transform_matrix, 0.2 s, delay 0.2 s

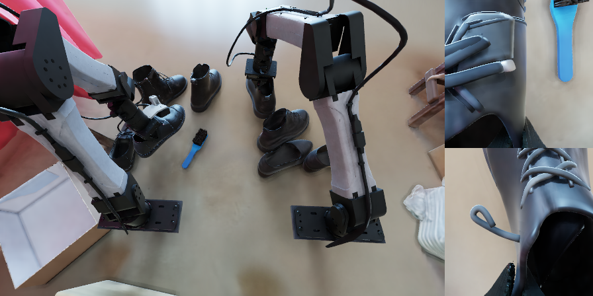R 481 -73 158, 10 2 -100, -10 -99 -3, 7. L 263 279 120, -2 -24 -97, -51 -83 22, 6. Camera -73 9 705, 46 6 -89, 5 -100 -4
right matrix: 0.990 -0.102 0.097 0.481 -0.104 -0.994 0.021 -0.073 0.094 -0.030 -0.995 0.158; gripper: 0.007
left matrix: 0.860 -0.509 -0.024 0.263 -0.499 -0.833 -0.240 0.279 0.102 0.219 -0.970 0.120; gripper: 0.006

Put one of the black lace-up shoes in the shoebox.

right matrix: 0.987 0.024 0.161 0.484 0.024 -1.000 0.005 -0.070 0.161 -0.001 -0.987 0.186; gripper: 0.000
left matrix: 0.885 -0.465 -0.023 0.249 -0.456 -0.856 -0.243 0.290 0.093 0.225 -0.970 0.137; gripper: 0.000
